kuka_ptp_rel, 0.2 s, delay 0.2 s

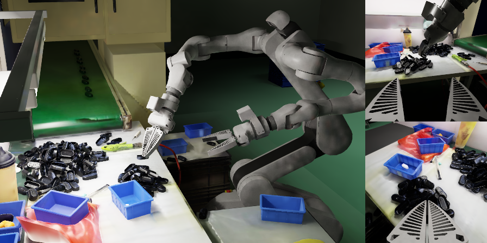R joints 37 1 -91 -72 112 -43 -34, 583 283 90, 44 47 -76, 74 -67 1, 1. L joints 127 -3 -8 -164 -6 16 -5, 349 260 101, 94 0 -33, 0 -100 0, 119. Camera 603 1720 740, -10 -93 -34, -99 11 0

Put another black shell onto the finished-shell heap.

R: PTP_REL {A1 -2.91, A2 2.16, A3 1.38, A4 2.45, A5 -3.70, A6 -0.21, A7 0.08}
R: GRIP(0.0)
